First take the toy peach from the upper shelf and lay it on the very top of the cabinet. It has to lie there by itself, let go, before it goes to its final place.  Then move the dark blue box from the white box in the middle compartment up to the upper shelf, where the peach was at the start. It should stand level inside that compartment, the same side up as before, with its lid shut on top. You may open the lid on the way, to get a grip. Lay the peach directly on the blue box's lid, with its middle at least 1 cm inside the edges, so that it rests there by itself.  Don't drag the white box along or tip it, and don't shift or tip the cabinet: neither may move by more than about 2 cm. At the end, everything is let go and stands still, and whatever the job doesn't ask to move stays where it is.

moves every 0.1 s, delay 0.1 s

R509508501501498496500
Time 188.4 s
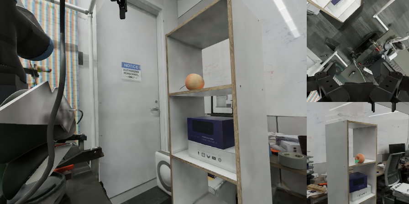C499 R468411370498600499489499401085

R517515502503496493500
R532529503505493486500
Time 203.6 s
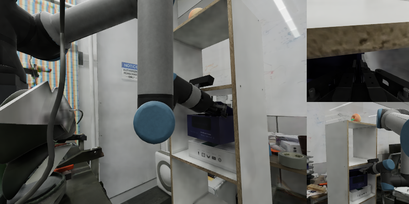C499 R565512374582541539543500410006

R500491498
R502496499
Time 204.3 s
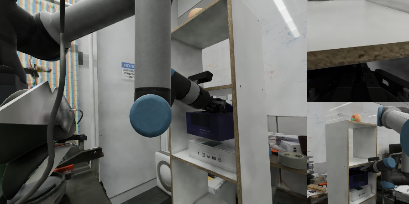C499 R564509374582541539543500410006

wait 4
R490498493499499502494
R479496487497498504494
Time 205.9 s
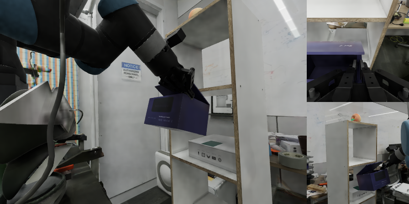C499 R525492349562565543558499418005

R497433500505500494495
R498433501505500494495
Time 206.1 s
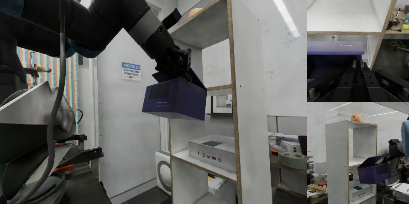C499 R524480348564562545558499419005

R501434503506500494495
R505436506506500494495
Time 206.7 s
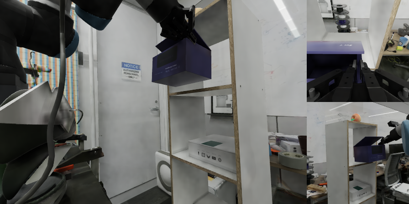C499 R535450356572547551558499418005

R549515538503500498495
R549515538503500497495
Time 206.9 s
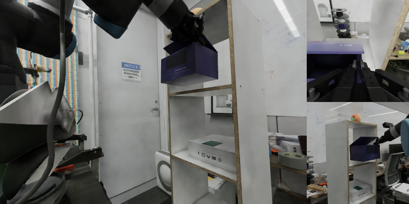C499 R542451361573545551558499418005

R545516535503500498494
R541517532503500498494
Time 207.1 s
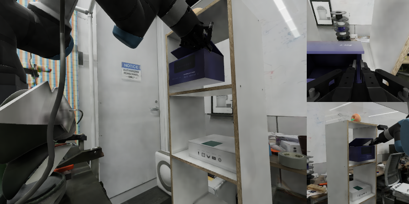C499 R551453367574543552558499418005

R527518522
R515518514
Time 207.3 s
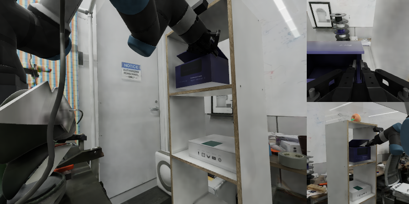C499 R558456373575540553558500418005

R504513506
R501508503
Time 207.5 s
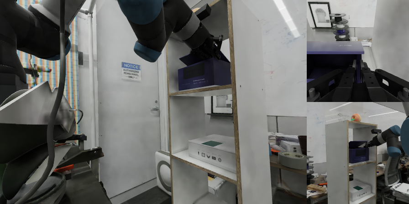C499 R561458374575540553558500418005

R499504501
R499504501
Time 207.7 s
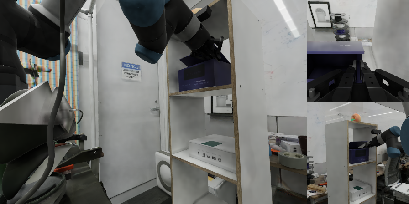C499 R561459375575540553558500418005

R499504501
R499504501
R500503501
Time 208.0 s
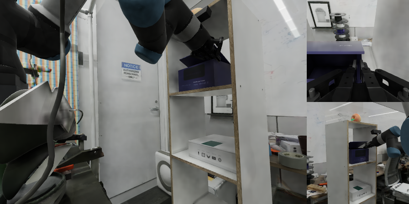C499 R561459375575540553558500418005

R500502501
hold
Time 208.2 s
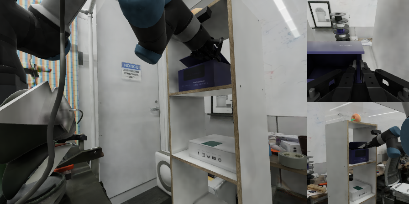C499 R561460375575540553558500418005

R499500500500500500522
R499500500500500500522
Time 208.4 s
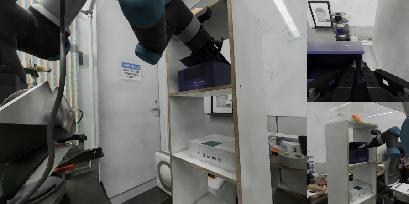C499 R561460375575540553558500418005

R499500500500500500522
R500500500500500500513
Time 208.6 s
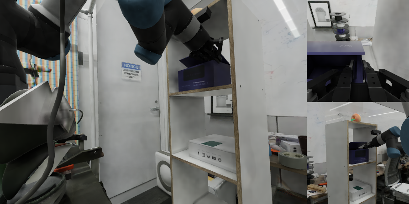C499 R561460375575541553558500418021

hold
hold
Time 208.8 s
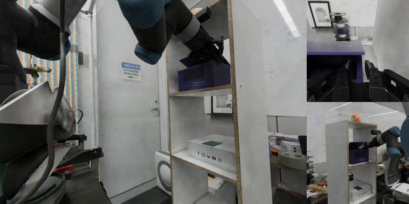C499 R561460375575541553558500418028

hold
R491494493
R482487487
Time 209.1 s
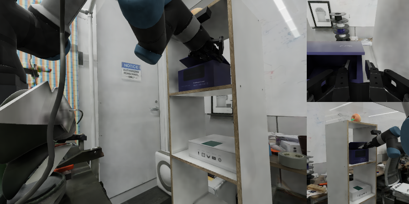C499 R560460375575541553558500418028

R473478480
R470474479
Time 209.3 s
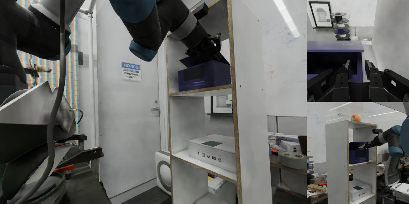C499 R556457372575541553558500418028

R477465485499500501500
R485457494498500502500
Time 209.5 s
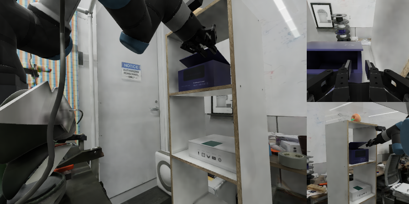C499 R551452369574541553558500418028

R502458509
R511464518499500502500
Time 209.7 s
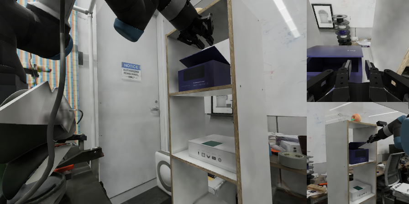C499 R549444368574542552558500418028

R521487526
R524504528
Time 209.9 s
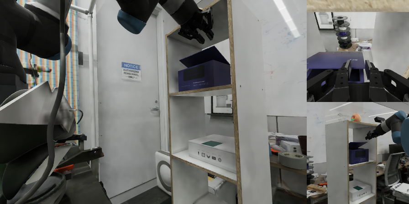C499 R552439372574543552558500418028

R515528518
R504537506
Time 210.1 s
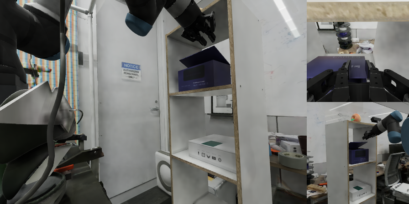C499 R556441377573544552558500418028

R497538497
R498533497
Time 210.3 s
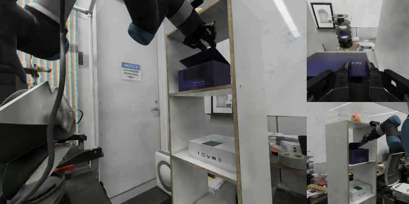C499 R556448378573544552558500419028

R498525498
R498520498
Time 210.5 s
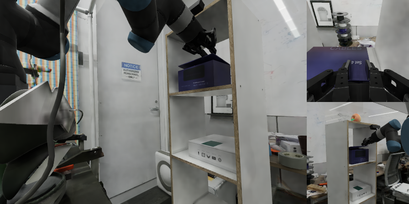C499 R556453377573544552558500419028

R499511499
R500505499
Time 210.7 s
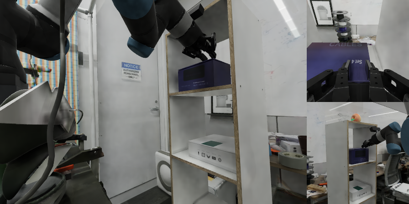C499 R556456377573543552558500419028

R500502499
R500502499
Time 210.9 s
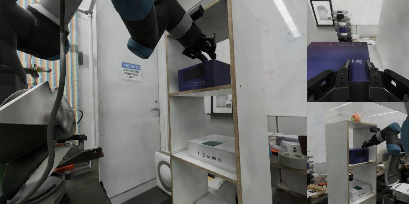C499 R555457377573543552558500419028

R500502499
R500502499
R500502499
R500502499
R500502499
R500502499
R500502499
R500502499
R500502499
R494492496
R489482492
R473468486500500500509
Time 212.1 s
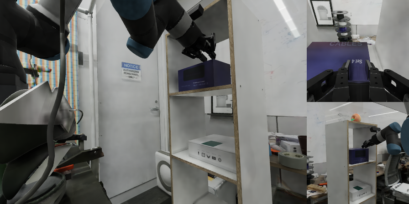C499 R554455377573543552558500419028

R462461483500500500509
R455450484502501501521
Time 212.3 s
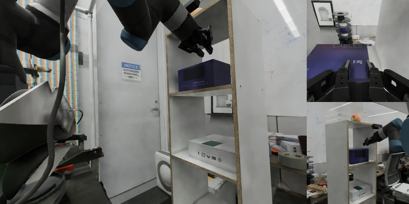C499 R549449374573544552558500419032

R459444488504502501513
R467437498508503502525
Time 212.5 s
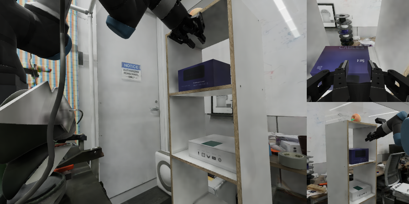C499 R541440371573543552558502418043

R475434506510504502515
R483430513513505503527
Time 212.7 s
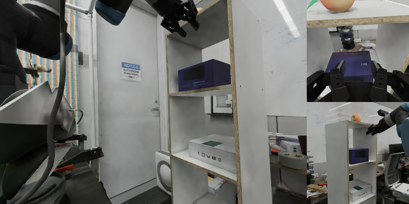C499 R535429371574541553556506417055

R486430515513506503516
R495435518512505503522
